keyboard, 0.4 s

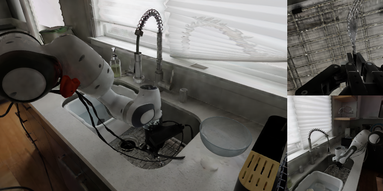R 38 687 591, 8 99 -11, -85 1 -53, 7. Camera 549, -1 52 85, 100 2 0

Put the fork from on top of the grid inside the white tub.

> a1 r1 x7
